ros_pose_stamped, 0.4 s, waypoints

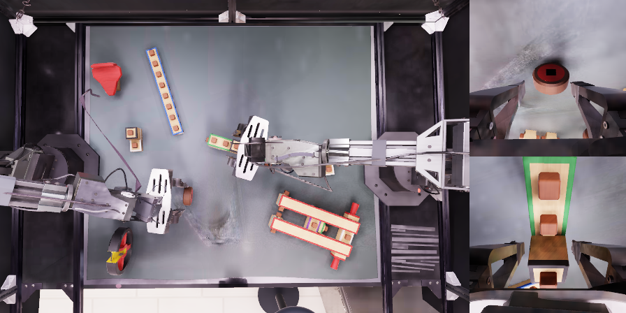R 61 -5 63, 11 35 -93, -96 29 0, 53. L -76 133 59, -3 -33 -94, 100 -7 0, 54. Camera 0 -1 846, 4 -1 -100, -1 -100 1
right_pose: {position: {x: 0.0605, y: -0.0048, z: 0.0626}, orientation: {x: -0.586, y: 0.789, z: 0.110, w: 0.149}}
right_gripper: {position: 0.0527}
left_pose: {position: {x: -0.0759, y: 0.1326, z: 0.0593}, orientation: {x: 0.722, y: 0.670, z: -0.125, w: 0.115}}
left_gripper: {position: 0.0535}

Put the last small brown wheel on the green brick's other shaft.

right_pose: {position: {x: 0.0631, y: 0.0031, z: 0.0440}, orientation: {x: -0.584, y: 0.790, z: 0.111, w: 0.150}}
right_gripper: {position: 0.0536}
left_pose: {position: {x: -0.0737, y: 0.1220, z: 0.0530}, orientation: {x: 0.722, y: 0.669, z: -0.129, w: 0.118}}
left_gripper: {position: 0.0536}
